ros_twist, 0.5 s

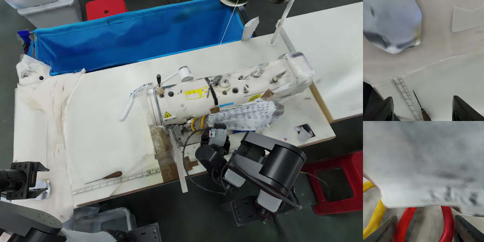R 297 -150 16, 87 -26 -41, -28 -96 2, 51. L 255 439 97, 7 -23 -97, 97 -21 12, 55. Camera 63 38 811, 36 -10 -93, -26 -97 0

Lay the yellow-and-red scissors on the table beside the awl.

right_twist: {linear: {x: -0.205, y: 0.144, z: 0.028}, angular: {x: -0.22, y: 0.13, z: 0.36}}
right_gripper: {position: 0.030}
left_twist: {linear: {x: 0.020, y: -0.248, z: 0.039}, angular: {x: 0.26, y: 0.03, z: -0.46}}
left_gripper: {position: 0.054}
